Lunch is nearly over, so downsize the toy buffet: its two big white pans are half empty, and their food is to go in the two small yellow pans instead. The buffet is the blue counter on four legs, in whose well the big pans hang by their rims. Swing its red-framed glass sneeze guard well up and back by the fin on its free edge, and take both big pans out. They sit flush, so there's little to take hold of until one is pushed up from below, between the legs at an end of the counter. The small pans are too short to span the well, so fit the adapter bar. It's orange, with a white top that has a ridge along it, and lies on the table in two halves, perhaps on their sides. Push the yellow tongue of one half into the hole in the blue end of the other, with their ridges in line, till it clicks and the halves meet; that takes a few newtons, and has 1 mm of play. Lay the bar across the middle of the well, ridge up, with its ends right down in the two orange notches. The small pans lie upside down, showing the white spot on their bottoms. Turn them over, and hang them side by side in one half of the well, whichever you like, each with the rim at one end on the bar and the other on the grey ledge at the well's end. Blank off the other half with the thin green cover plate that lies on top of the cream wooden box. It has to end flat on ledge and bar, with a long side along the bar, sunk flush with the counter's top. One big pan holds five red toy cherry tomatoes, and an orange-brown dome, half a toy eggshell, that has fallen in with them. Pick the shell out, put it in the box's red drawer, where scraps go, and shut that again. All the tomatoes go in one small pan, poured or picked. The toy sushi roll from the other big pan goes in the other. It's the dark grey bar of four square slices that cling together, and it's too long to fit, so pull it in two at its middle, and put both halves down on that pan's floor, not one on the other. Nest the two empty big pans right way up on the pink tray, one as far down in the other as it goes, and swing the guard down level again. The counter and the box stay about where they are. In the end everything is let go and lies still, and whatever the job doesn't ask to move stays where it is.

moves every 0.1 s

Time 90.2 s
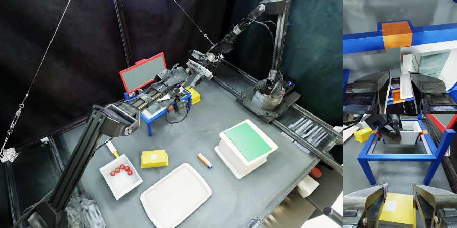C550 R518649425434547442566500425040 L486647398457587524575519564024

hold
hold
hold
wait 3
L500500500500499499476
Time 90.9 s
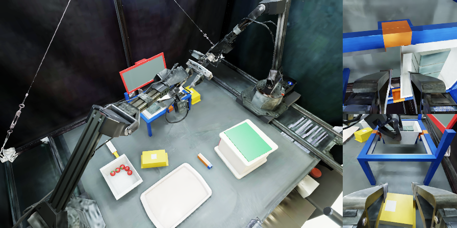C550 R518649425434547442566500425040 L486647398457587525575518564018

L500500500500499499476
L499500500500500500489
hold
hold
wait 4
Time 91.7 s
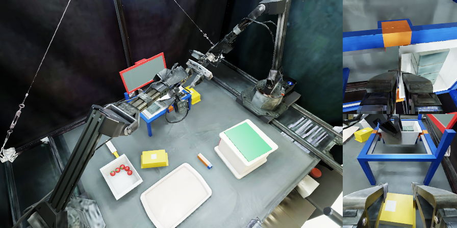C550 R518649425434547442566500425040 L485647398458587524574518564002

hold
L500490500
L500479500
L501464501502500498499
L502453502504500496499
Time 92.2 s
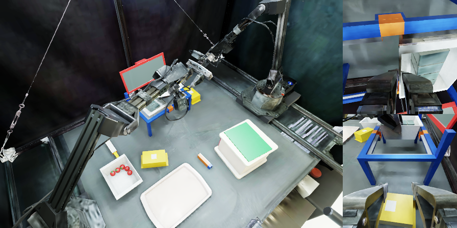C550 R518649425434547442566500425040 L485640397458587524574518565002

L505450496504500495499
L507451490504500495499
L514465479503501496499
L520477469
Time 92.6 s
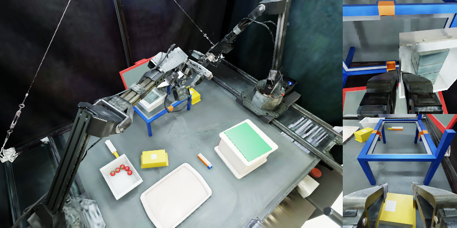C550 R518649425434547442566500425040 L486626394461588527574512566002

L526488461500502500499
L522495470
L519498470
L516499467499501501499
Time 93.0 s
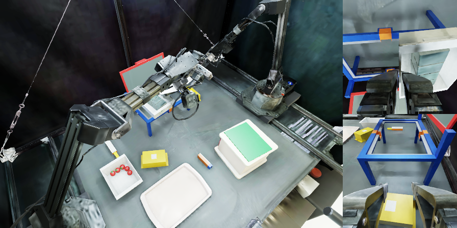C550 R518649425434547442566500425040 L493624383461588528575512565002

L518499462
L516499471
L517503469499502501499
L515506466
